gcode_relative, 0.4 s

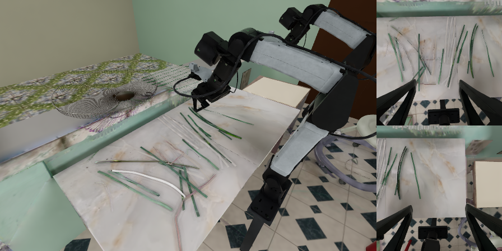R 273 -273 313, 43 0 -90, 1 -100 1, 98. L 303 257 289, 45 -4 -89, -5 -100 2, 81. Camera -22 710 617, 53 -60 -61, -75 -66 0

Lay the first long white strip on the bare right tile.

T2 G91 G1 X32.7 Y-11.5 Z-29.2 A0.0 B-0.6 C-0.4 S68.7
